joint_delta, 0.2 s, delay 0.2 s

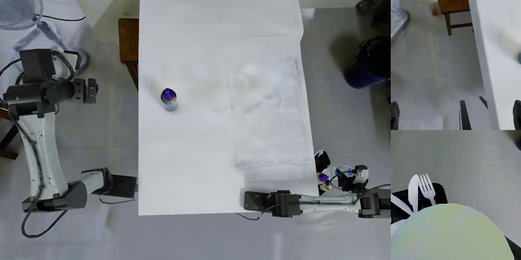R joints -83 175 113 -35 -50 -97, 183 -723 -211, 76 17 -63, 20 -98 -2, 62. L joints 13 76 98 -84 6 12, 271 357 318, 47 0 -88, 0 -100 0, 98. Camera 2 0 1081, 23 0 -97, 11 -99 2

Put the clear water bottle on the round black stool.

R500590583515503500460
